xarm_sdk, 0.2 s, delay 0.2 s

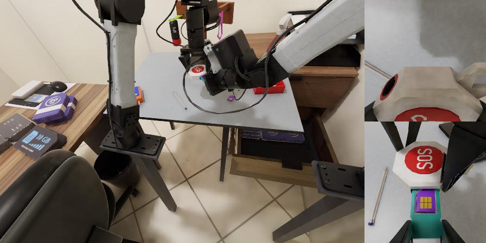R 240 92 108, 65 56 -52, 68 -73 7, 27. L 301 148 105, -19 -5 -98, -5 -100 6, 72. Camera -241 4 438, 62 29 -73, 28 -95 -14
right.set_servo_cartesian([239.5, 91.7, 108.1, 172.5, -58.6, 49.5])
right.set_gripper_position(233)
left.set_servo_cartesian([300.8, 147.6, 105.1, 176.7, 10.8, -3.7])
left.set_gripper_position(622)

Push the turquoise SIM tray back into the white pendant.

right.set_servo_cartesian([243.7, 97.1, 108.0, 173.0, -58.5, 49.4])
right.set_gripper_position(174)
left.set_servo_cartesian([300.7, 147.6, 105.1, 176.7, 10.8, -3.7])
left.set_gripper_position(265)
